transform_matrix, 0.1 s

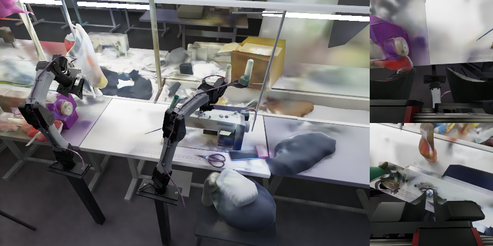R 420 -398 261, 61 39 -69, 42 -90 -14, 19. L 274 329 316, 49 1 -87, 4 -100 0, 87. Camera -550 -563 1044, 71 20 -67, 27 -96 0
right matrix: 0.671 0.416 0.613 0.420 0.201 -0.899 0.389 -0.398 0.713 -0.138 -0.687 0.261; gripper: 0.019
left matrix: 0.870 0.037 0.492 0.274 0.034 -0.999 0.015 0.329 0.492 0.004 -0.871 0.316; gripper: 0.087

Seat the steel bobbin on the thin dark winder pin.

right matrix: 0.677 0.412 0.610 0.418 0.200 -0.900 0.386 -0.398 0.708 -0.140 -0.692 0.258; gripper: 0.000
left matrix: 0.869 0.037 0.493 0.274 0.035 -0.999 0.015 0.329 0.493 0.004 -0.870 0.316
